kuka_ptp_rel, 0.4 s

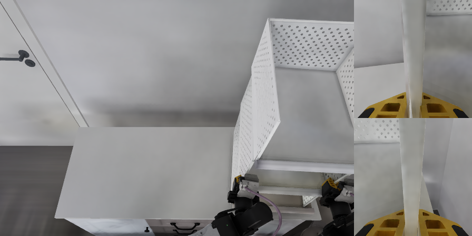R joints -50 79 48 18 -41 -8, 344 -521 304, 98 -14 -16, -15 -99 -2, 6. L joints -68 128 117 -14 -57 -21, 349 -207 310, 96 -13 -23, -14 -99 -2, 6. Camera 18 -5 1155, 58 3 -82, 2 -100 -3

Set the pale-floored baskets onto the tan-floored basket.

R: PTP_REL {A1 0.43, A2 -0.19, A3 -0.01, A4 -0.69, A5 0.77, A6 -1.72}
R: GRIP(0.0)
L: PTP_REL {A1 0.15, A2 -0.18, A3 -2.04, A4 1.43, A5 0.39, A6 -1.70}
L: GRIP(0.0)
